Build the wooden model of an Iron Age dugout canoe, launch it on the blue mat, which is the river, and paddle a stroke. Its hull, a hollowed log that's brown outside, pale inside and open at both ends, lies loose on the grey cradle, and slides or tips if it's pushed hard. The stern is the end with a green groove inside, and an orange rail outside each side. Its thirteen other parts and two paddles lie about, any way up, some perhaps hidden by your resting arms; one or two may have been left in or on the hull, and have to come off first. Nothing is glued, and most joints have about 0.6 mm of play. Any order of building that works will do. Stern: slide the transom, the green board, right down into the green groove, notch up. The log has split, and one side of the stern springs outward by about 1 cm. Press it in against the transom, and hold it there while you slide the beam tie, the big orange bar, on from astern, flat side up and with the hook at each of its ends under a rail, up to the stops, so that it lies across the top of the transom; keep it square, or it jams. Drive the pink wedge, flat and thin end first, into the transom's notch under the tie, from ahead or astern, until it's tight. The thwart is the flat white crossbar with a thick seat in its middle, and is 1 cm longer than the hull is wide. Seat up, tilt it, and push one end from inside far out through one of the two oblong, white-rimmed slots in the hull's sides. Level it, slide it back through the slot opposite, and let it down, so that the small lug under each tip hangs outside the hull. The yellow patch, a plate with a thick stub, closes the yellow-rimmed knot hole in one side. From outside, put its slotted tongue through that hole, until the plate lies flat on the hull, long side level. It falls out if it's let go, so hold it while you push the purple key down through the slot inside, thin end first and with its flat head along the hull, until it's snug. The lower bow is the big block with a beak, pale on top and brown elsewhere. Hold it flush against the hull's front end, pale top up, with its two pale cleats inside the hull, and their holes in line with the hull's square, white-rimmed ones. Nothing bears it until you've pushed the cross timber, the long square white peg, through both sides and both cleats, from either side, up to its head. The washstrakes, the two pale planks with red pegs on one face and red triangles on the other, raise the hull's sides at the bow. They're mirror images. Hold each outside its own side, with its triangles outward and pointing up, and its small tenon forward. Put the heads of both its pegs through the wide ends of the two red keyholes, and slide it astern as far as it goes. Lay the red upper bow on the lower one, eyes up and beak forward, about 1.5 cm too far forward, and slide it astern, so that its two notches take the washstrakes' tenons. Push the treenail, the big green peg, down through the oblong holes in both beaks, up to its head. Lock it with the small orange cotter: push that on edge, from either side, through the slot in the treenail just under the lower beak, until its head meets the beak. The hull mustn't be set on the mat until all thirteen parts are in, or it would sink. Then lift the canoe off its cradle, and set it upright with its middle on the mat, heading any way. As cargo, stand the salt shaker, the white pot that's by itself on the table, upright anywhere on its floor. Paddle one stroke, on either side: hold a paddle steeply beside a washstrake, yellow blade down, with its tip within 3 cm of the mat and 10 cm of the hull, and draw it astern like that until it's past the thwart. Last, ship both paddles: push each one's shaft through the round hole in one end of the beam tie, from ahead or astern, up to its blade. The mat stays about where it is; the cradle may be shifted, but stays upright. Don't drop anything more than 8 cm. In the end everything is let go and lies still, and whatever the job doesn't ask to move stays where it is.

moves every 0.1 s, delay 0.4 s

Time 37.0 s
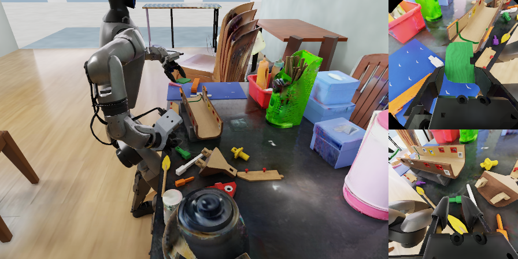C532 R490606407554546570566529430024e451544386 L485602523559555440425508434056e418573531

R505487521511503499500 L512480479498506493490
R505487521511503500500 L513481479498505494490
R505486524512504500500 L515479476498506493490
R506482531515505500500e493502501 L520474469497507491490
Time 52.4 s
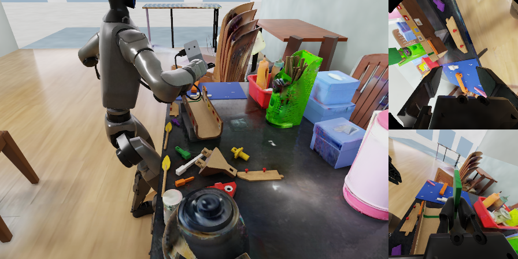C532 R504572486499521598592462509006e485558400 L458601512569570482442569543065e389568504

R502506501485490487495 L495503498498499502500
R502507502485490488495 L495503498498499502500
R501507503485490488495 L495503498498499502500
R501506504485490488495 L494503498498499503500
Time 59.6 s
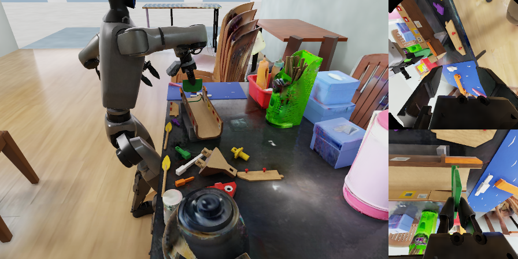C532 R500598495526597504479501598006e502537452 L456601511568571481440568542065e390570502

R500501500
R501502500
R501504500
R500504500
R500504501
R500504500
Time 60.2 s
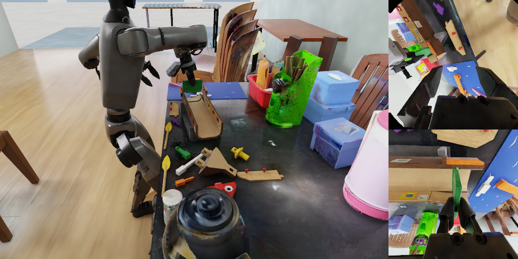C532 R500599495525597504479501598006e502537452 L456601511568571481440568542065e390570502

R500504500
R500504500
R500505500
R500506500
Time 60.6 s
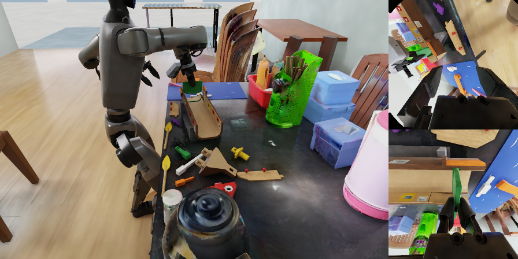C532 R500600494525597505479501598006e502538452 L456601511568571481440568542065e390570502

R499508500
R500510500
R500508500
R500509500
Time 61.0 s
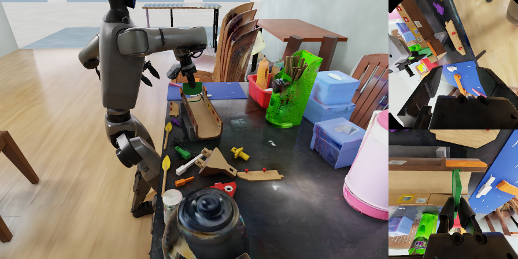C532 R500602495526597505479501598006e502539452 L456601511568571481440568542065e390570502

R499510500
R500508500
R500508500
R500509501
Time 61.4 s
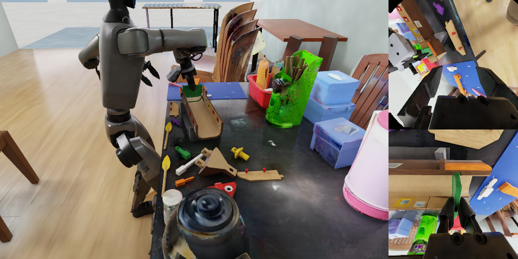C532 R500605494525597505479501598006e502541452 L456601511568571481440568542065e390570502

R500508501
R499507500
R499507500
R499508500
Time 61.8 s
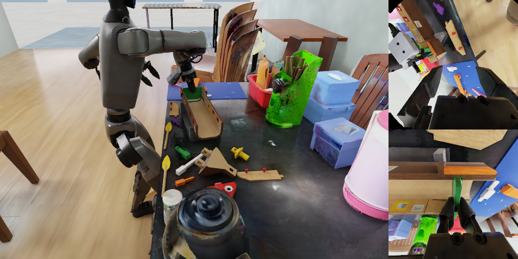C532 R500607494525597504480501598006e502543453 L456601511568571481440568542065e390570502

R499507500
R499504499
R498503499
R498504498
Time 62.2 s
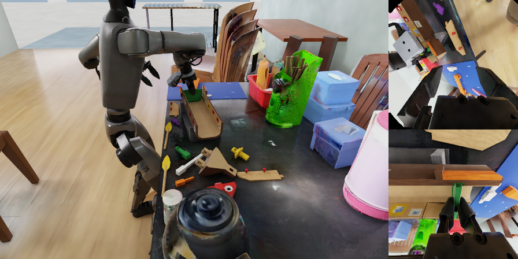C532 R500610495526597505479501598006e501544453 L456601511568571481440568542065e390570502

R498504498
R498504498
R498504498
R498504498
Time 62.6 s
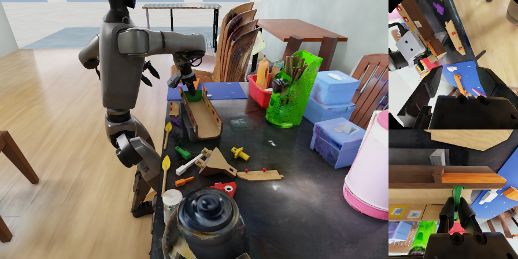C532 R500611495526596505479501598006e501545454 L456601511568571481440568542065e390570502

R498504498
R498504498
R498504498
R498504498
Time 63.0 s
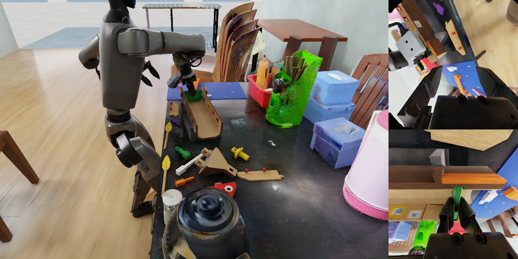C532 R500611495526596505480501598006e501545454 L456601511568571481440568542065e390570502

R498504498
R498501500
R499499503500499500495
R498499502500498500514
R498499502500499500514
R498499502501499500511
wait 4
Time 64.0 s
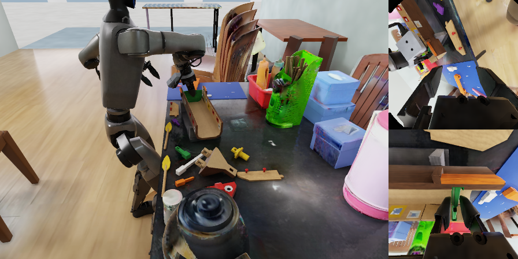C532 R500611495526596505479501598018e501545454 L456601511568571481440568542065e390570502

R498490500
R495480499
R492473499
R490473498
R503472495503506501500 L505490493494502495500
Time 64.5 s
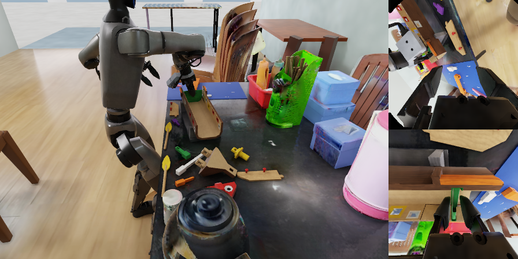C532 R500610495526596505479500598019e501545454 L456601511568571481440568542065e390570502

R517471492506512501500 L509480485489505490500
R525471488508515500500 L513471480484506485483
R524471488509514500500 L513468480483506484483
R514481492506509500500 L513466482483505484490
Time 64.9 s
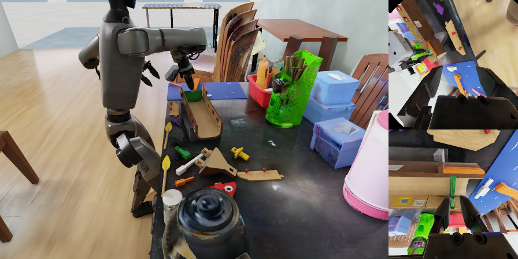C532 R498602495528596507478499598019e502540452 L456601511568571480441569542065e390570502

R505491498503504501500 L513465484483504484500
R499498501 L512464486482503483500e505505502
R499499501 L512464489482503483500e506507502
R499499501 L510464492481502484500
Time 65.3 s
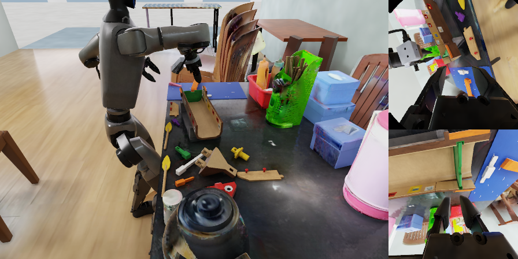C532 R507592491530595510495491599019e504535445 L460592505576555466455583533049e390570504

L508464495481502484500
L507464497481501484500
L507463499482500484500
L506464502481500485500
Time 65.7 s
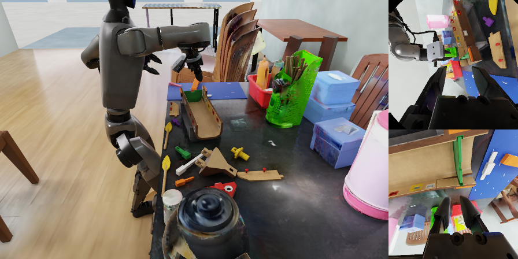C532 R508591490530595511496490599019e504534443 L465581501583532455473595517049e391571505

L506464505481499485500
L505465508480499485500
L504466510480498485500
L502468513480498486500
